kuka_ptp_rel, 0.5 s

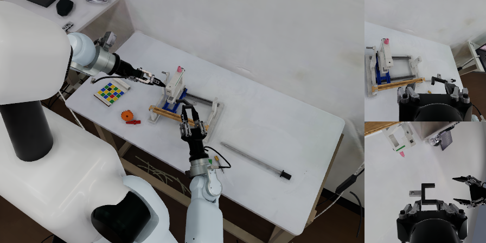R joints -71 51 5 100 -114 -23 34, 451 -90 290, 69 65 33, -72 53 44, 37. L joints 3 -30 30 -128 -142 20 -53, 446 31 350, 46 -56 -69, -17 -82 55, 75. Camera -99 -422 1183, 46 30 -84, 52 -85 -2

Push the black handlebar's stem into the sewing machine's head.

R: PTP_REL {A1 12.22, A2 -0.54, A3 -2.07, A4 -7.25, A5 -6.19, A6 3.85, A7 13.74}
R: GRIP(0.0)
L: GRIP(75.5)
